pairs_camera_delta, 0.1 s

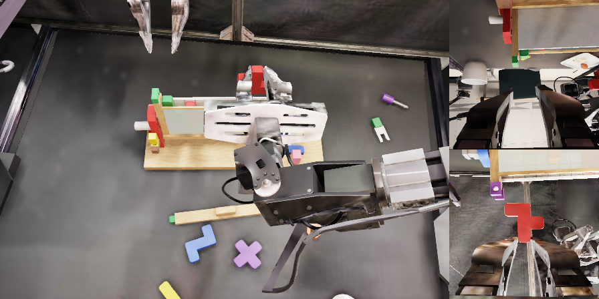R 47 -105 553, -2 -69 72, -100 -1 -4, 16. L -95 -156 585, 1 97 25, 100 1 -5, 27. Camera 699, -1 -43 -90

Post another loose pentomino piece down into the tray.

R: position x=+0 y=+1 z=+8 rotation rx=+1.1 ry=+1.6 rz=-1.2 grip=-16 | L: position x=+0 y=+0 z=+0 rotation rx=-0.1 ry=+0.0 rz=+0.0 grip=+1
